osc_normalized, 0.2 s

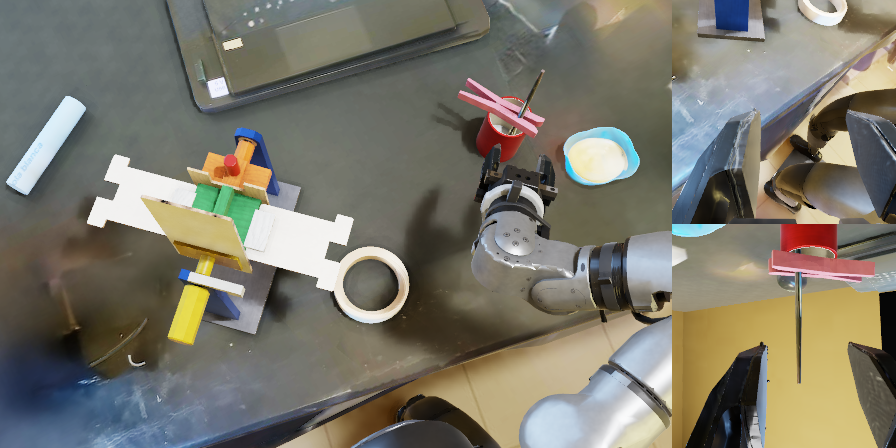R 284 -309 178, 60 -62 -50, 72 69 -1, 44. L 159 199 143, 39 -74 -54, -77 -59 24, 47. Camera 96 35 979, 26 -15 -95, -49 -87 0

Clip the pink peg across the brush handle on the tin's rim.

[-0.001, 0.001, 0.002, 0.000, 0.000, 0.000, -0.12, 0.000, 0.000, 0.000, 0.000, 0.000, 0.000, -0.21]
